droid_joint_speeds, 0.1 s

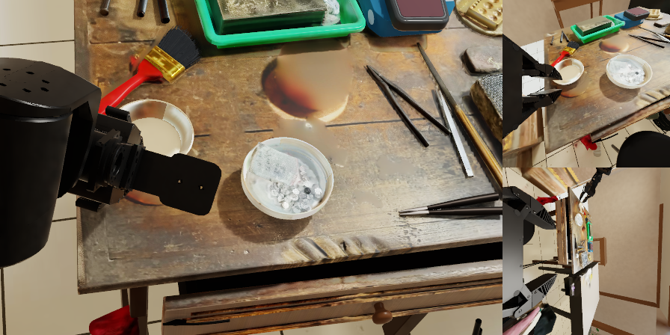R joints 23 -30 -94 -146 -52 77 65, 265 -444 229, 89 37 -27, 38 -92 -1, 94. L joints 52 131 55 -122 45 58 -23, 538 217 58, 53 -1 -85, -85 2 -53, 22. Camera 130 53 711, 57 3 -82, 25 -96 14

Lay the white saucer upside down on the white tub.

[0.00, 0.00, 0.00, 0.00, 0.00, 0.00, 0.00, 0.00, 0.13, 0.07, -0.02, 0.15, -0.05, -0.11, 0.07, 0.77]
